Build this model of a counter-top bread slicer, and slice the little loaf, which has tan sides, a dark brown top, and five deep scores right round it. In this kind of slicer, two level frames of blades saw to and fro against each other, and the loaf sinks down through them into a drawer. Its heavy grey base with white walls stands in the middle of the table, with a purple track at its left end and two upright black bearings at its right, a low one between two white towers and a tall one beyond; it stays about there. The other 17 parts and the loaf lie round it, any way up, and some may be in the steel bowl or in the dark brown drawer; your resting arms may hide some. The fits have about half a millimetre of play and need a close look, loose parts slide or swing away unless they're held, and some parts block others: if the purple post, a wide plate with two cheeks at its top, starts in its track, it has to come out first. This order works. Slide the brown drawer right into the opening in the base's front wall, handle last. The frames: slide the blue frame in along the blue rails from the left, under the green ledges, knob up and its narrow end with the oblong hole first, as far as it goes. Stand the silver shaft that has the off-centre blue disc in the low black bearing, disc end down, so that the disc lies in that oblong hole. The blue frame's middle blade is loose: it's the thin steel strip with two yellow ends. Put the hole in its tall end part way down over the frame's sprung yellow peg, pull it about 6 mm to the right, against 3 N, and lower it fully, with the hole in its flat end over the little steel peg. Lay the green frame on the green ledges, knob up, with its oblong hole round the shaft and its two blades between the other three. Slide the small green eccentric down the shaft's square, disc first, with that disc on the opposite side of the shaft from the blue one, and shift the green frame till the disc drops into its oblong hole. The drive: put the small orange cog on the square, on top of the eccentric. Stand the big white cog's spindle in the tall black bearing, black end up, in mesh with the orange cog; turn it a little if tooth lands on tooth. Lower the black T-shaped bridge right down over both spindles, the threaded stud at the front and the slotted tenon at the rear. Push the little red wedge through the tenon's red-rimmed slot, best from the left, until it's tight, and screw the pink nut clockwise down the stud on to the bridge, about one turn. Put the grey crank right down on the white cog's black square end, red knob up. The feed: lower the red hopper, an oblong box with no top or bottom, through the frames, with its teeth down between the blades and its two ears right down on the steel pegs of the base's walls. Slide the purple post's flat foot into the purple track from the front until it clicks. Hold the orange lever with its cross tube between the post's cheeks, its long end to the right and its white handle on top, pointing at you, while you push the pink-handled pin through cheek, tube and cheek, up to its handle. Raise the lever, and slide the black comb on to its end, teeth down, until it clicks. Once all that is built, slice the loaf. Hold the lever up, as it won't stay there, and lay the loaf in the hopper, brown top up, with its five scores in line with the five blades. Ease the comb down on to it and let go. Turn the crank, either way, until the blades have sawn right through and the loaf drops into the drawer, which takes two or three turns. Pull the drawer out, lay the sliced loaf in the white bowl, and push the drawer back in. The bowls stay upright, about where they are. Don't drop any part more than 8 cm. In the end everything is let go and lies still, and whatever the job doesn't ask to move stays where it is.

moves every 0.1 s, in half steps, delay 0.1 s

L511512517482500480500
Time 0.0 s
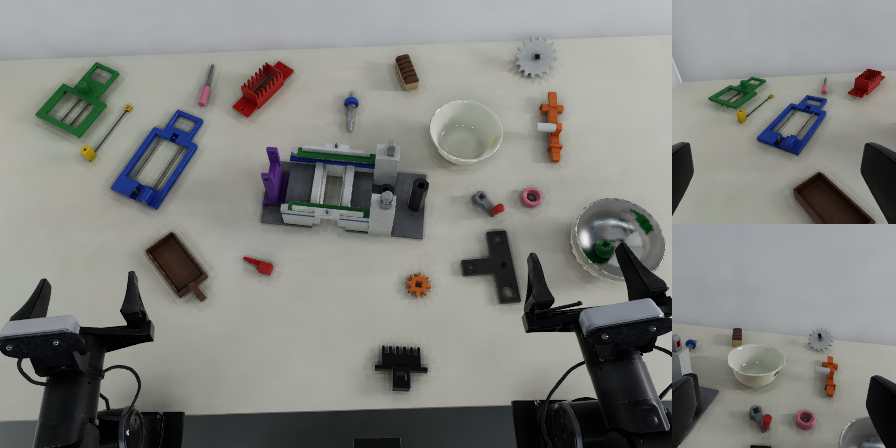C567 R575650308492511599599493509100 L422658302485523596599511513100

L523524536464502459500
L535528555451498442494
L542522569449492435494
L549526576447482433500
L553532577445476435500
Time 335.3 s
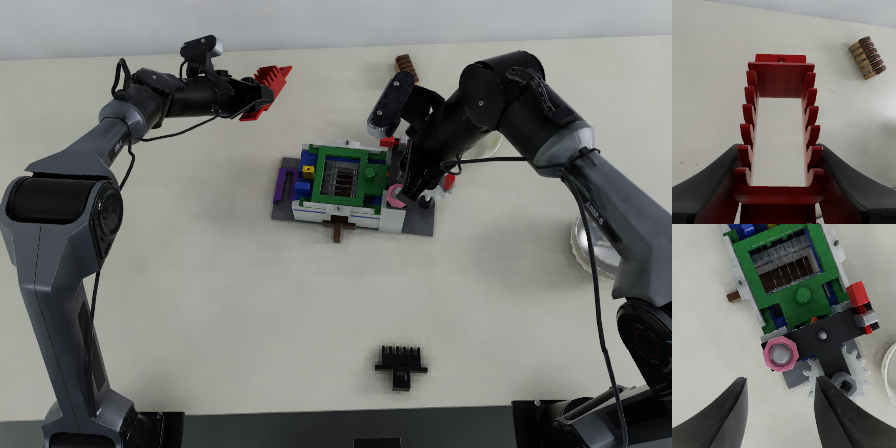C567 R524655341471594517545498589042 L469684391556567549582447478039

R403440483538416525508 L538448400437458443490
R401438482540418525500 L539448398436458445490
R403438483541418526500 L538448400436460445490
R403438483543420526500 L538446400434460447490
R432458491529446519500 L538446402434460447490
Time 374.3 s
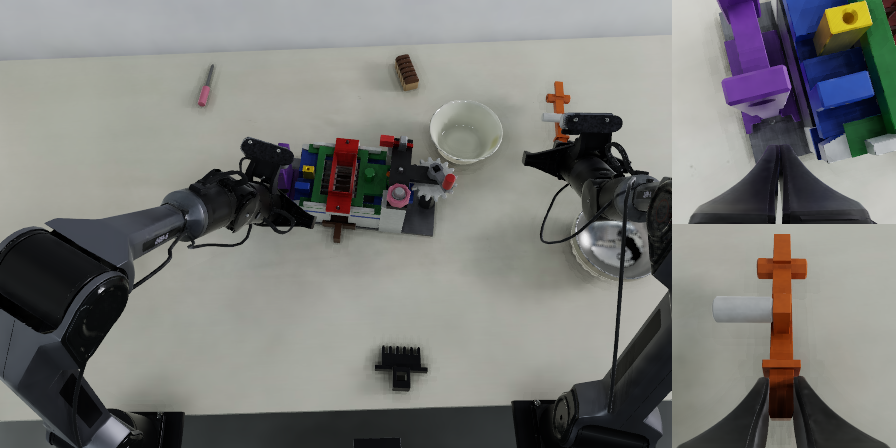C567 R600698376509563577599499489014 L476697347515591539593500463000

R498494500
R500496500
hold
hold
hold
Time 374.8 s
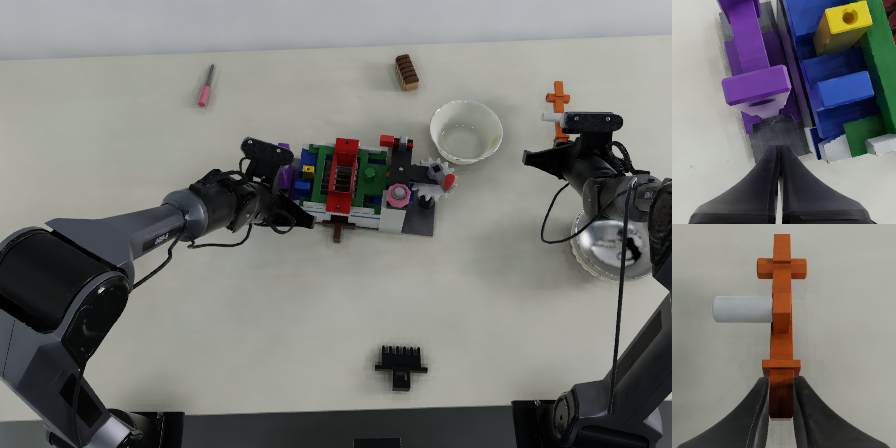C567 R600697376508563577599500490014 L476697347515591539593500463000

R452472496494488490490 L497468485498482481521
R404446489486476481490 L492438470498464463521
R367430481480464477490 L492416470497450448533
R358428475478458481490 L492410480500442443520
R357432471479454485490 L492410488501442441530
R409458478485466493490 L495440497501460459521
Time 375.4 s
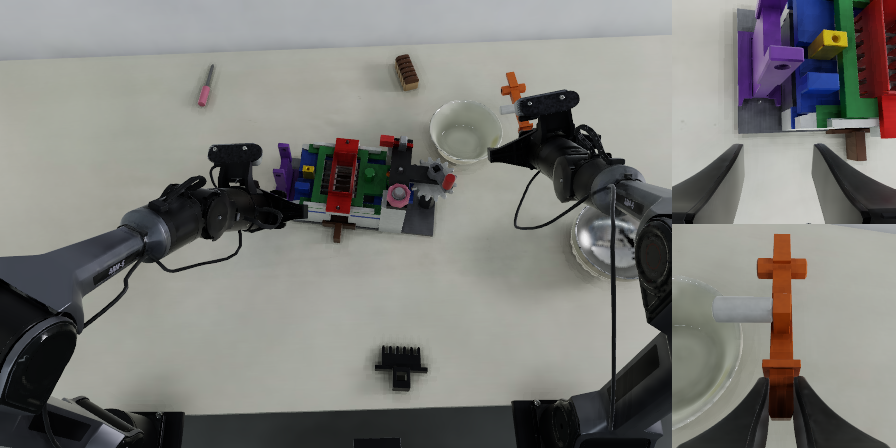C567 R578685374500570572599488511014 L476685340528586543596474489045

R425470477487468495490 L493440496503460460510
R444478484490472500490 L494460501502474474500
R407464477491452504490 L490446498502464464500
R373450472492436508490 L491434496502456453500
R348446465494420511490 L490446498504466464500
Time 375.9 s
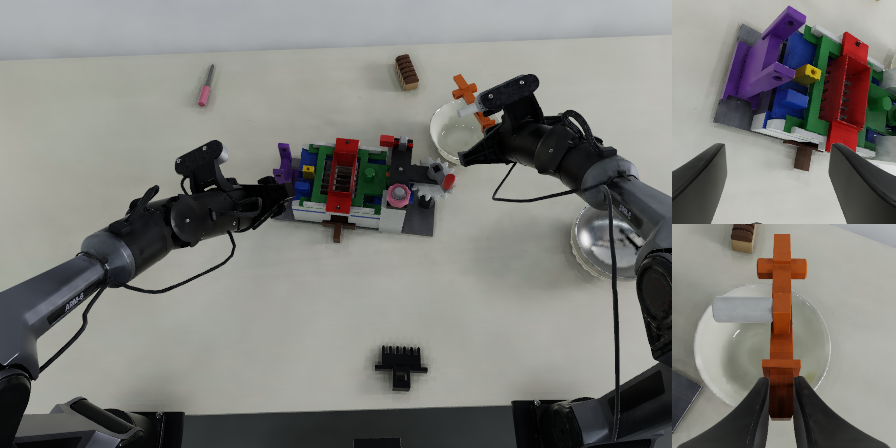C567 R561676370484575564592488537014 L475675338537578551586451513060

R341450459497414514490 L493468503502480480500
R344472455499410514490 L494486507503492495500
R347492452499408516490 L494492507
R355532454495406513490 L494494507
R359562453494406511490 L495494505
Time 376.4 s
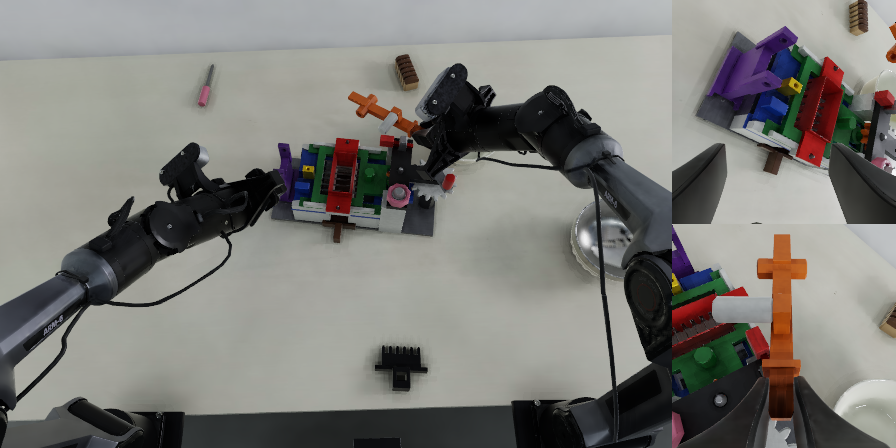C567 R529668363445572541555495583014 L475670337540573556577441522060

R380570461494424509490 L497494505
R400566470496442509490 L497496503
R440542483496468507490
R467520491499484506490
R484514488497492503490
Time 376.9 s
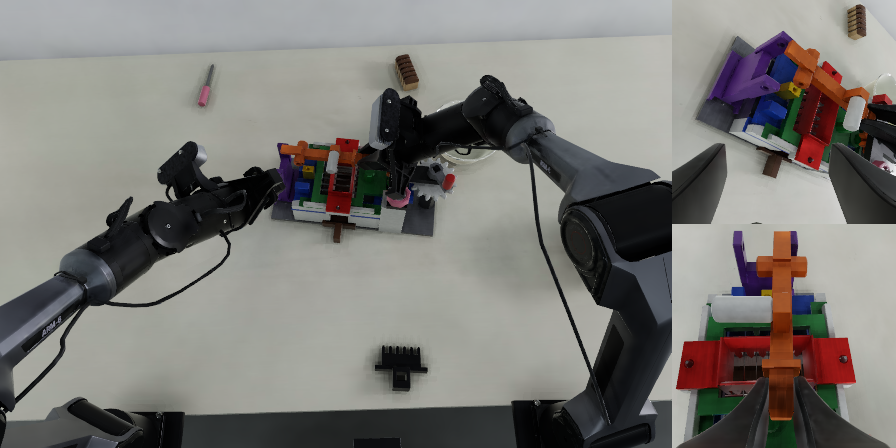C567 R510679358430570514517498599014 L474670338539572557577440522060

R492508492495496503490
R493506492495498503490
R493506492495498503490
R495504495
R497504495
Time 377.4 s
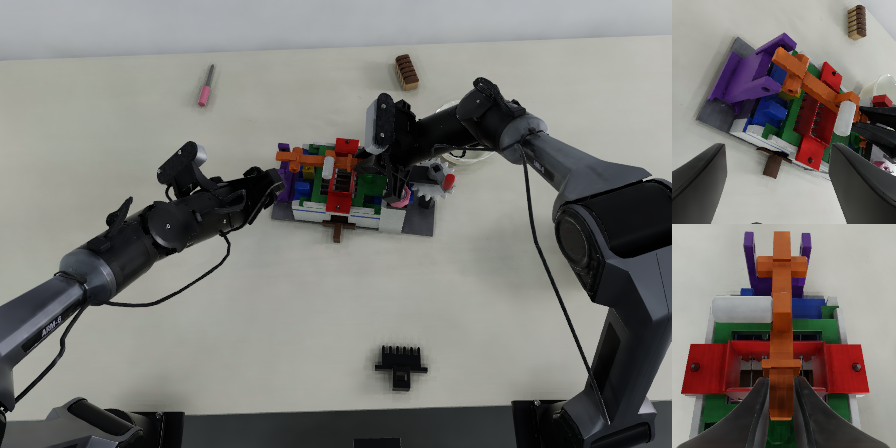C567 R508680357429570511514498599014 L474670338539572557577440522060

hold
hold
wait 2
R492502500
R485504503498500498490
R487502503
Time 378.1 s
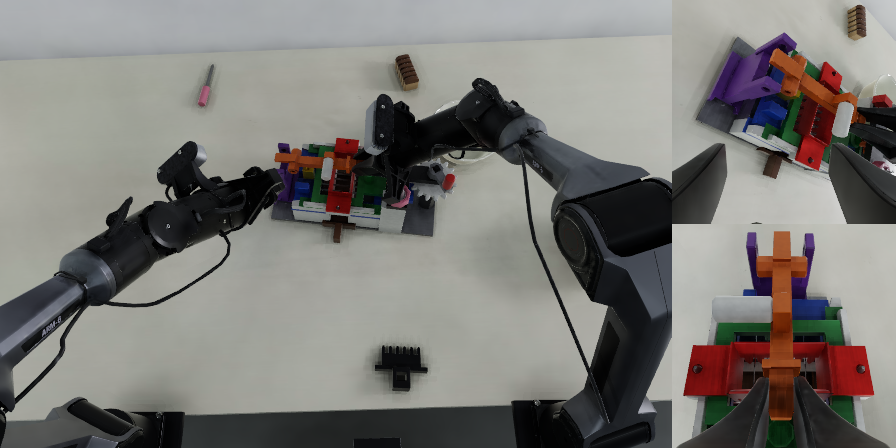C567 R508680356429569510513499599014 L474670338539572557577440522060

R491500504
R499500504
R497500505
R491500504
R487500505
